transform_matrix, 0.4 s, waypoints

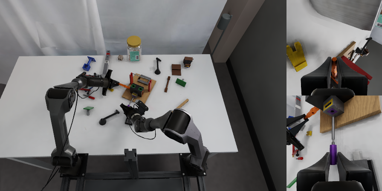R 295 39 37, 70 37 -61, -30 -62 -72, 13. L 475 118 38, 36 -70 -61, 63 -30 71, 9. Camera -142 -38 951, 50 -1 -87, -1 -100 1
right matrix: 0.649 -0.304 0.698 0.295 -0.690 -0.623 0.370 0.039 0.322 -0.721 -0.613 0.037; gripper: 0.013
left matrix: 0.687 0.634 0.356 0.475 0.643 -0.301 -0.705 0.118 -0.340 0.712 -0.614 0.038; gripper: 0.009

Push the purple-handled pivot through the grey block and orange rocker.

right matrix: 0.649 -0.304 0.697 0.295 -0.689 -0.623 0.370 0.039 0.322 -0.721 -0.614 0.037; gripper: 0.000
left matrix: 0.685 0.634 0.358 0.470 0.643 -0.295 -0.707 0.107 -0.343 0.714 -0.610 0.039; gripper: 0.000
